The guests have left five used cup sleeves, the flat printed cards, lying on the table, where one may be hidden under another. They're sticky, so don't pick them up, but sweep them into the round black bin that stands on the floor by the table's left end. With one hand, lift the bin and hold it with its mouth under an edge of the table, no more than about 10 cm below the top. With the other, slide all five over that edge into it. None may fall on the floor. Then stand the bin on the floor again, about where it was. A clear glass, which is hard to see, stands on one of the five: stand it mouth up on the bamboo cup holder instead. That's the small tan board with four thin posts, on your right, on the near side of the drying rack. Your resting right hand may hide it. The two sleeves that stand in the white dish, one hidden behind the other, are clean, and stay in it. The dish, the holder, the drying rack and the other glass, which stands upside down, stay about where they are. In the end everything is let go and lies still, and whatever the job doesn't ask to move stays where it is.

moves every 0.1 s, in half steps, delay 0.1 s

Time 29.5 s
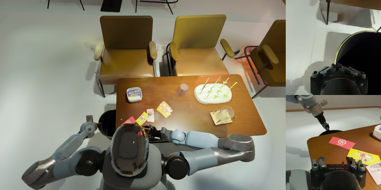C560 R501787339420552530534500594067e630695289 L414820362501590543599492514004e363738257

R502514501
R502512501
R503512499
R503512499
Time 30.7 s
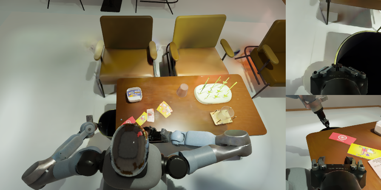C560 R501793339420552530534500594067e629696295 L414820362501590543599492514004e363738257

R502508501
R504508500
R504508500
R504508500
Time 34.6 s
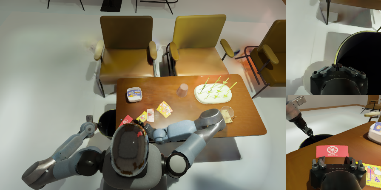C560 R479794357429552548556500583067e609706330 L414820362501590543599492514004e363738257

R492502509500496500500
R492500509
R494500510
R491500507501498498500
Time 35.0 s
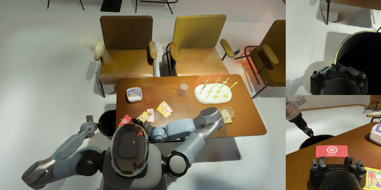C560 R478794359428552546554500584067e608704332 L414820362501590543599492514004e363738257

R491502507
R491502507500496500500
R493502508
R493502508
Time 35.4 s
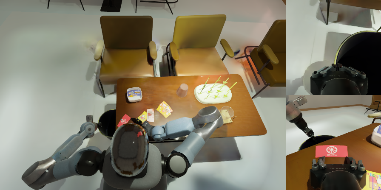C560 R476794360427552545552499585067e606704333 L414820362501590543599492514004e363738257

R493500508500498500500
R493500508e490490508
R493502508500498500500e489490510
R494502506500496500500
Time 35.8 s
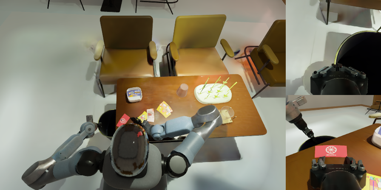C560 R474794361427552544551499586067e605703334 L414820362501590543599492514004e363738257

R498500503
hold
hold
hold
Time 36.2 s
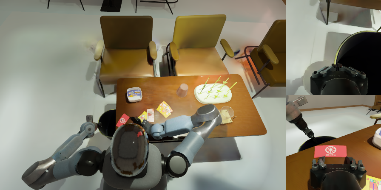C560 R474794362426552543550499587067e604702335 L414820362501590543599492514004e363738257

R488502505498490499500
R479502508498478499500
R485500514501484498500
R488502516503486499500
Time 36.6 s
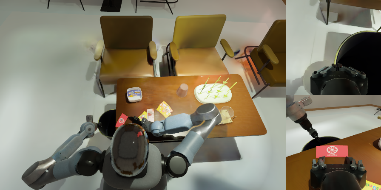C560 R471794362423552536542500591067e603700336 L414820362501590543599492514004e363738257

R481502509500480500500
R479502513501480498500
R479502516501480498500
R475500511500478500500
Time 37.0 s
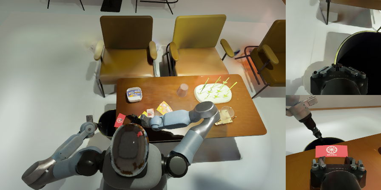C560 R466794363418552525529500596067e600698338 L414820362501590543599492514004e363738257

R474502513503478499500
R480502511503482499500
R479500508500482500500
R476500509500478500500
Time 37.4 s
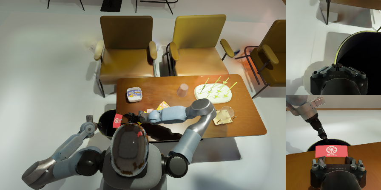C560 R461794363415552512514500599067e595696342 L414820362501590543599492514004e363738257

R479502508503482499500
R479502508503482499500
R474500501500478500500
R478500506500482500500
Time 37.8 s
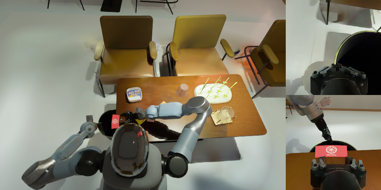C560 R456794363415552499499500600067e590696346 L414820362501590543599492514004e363738257

R483500506502486501500
R483500502502484501500
R480502498500482500500
R481502501500482500500
